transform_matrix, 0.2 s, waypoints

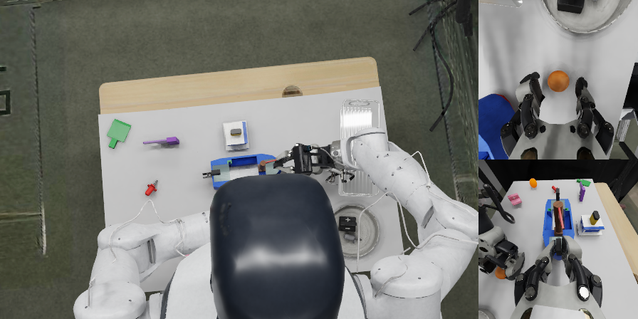R 322 -94 98, -1 94 -35, 100 1 0, 11. L 179 -131 24, 0 -47 -88, -100 0 0, 63. Camera 93 29 1625, 16 -1 -99, -9 -100 0
right matrix: -0.003 1.000 -0.008 0.322 0.354 0.008 0.935 -0.094 0.935 0.000 -0.354 0.098; gripper: 0.011
left matrix: 0.000 -1.000 0.000 0.179 -0.881 0.000 -0.473 -0.131 0.473 0.000 -0.881 0.024; gripper: 0.063

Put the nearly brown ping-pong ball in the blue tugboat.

right matrix: -0.002 1.000 -0.009 0.322 0.355 0.009 0.935 -0.094 0.935 -0.001 -0.355 0.098; gripper: 0.000
left matrix: -0.001 -1.000 0.000 0.179 -0.883 0.001 -0.469 -0.131 0.469 0.000 -0.883 0.024; gripper: 0.023
